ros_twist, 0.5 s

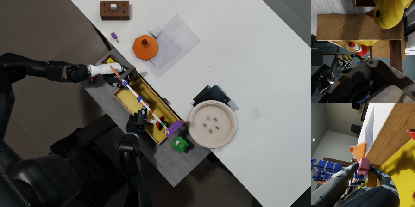R 459 42 39, 78 62 -6, 11 -24 -96, 15, tips -9 89 177, -15 127 187, -23 87 125, -40 84 125, -57 84 116. L 448 172 42, 12 -92 -38, 99 12 1, 22, tips 21 97 169, 22 146 174, 26 104 118, 46 107 114, 62 108 107. Camera 437 -63 1102, 6 8 -100, 80 -61 0

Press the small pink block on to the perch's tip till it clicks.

right_twist: {linear: {x: 0.005, y: -0.018, z: 0.002}, angular: {x: 0.00, y: -0.02, z: -0.05}}
right_gripper: {position: 0.034}
right_thumb: {thumb_x: -0.002, thumb_y: -0.003, thumb_z: 0.001}
right_index: {index_x: -0.001, index_y: 0.008, index_z: 0.001}
right_middle: {middle_x: 0.000, middle_y: 0.000, middle_z: 0.000}
right_ring: {ring_x: 0.000, ring_y: 0.000, ring_z: 0.000}
right_little: {little_x: 0.000, little_y: 0.000, little_z: 0.000}
left_twist: {linear: {x: -0.001, y: 0.009, z: -0.007}, angular: {x: 0.03, y: 0.00, z: 0.04}}
left_gripper: {position: 0.039}
left_thumb: {thumb_x: 0.000, thumb_y: 0.000, thumb_z: 0.000}
left_index: {index_x: 0.000, index_y: 0.005, index_z: 0.001}
left_middle: {middle_x: 0.000, middle_y: 0.000, middle_z: 0.000}
left_ring: {ring_x: 0.000, ring_y: 0.000, ring_z: 0.000}
left_little: {little_x: 0.000, little_y: 0.000, little_z: 0.000}
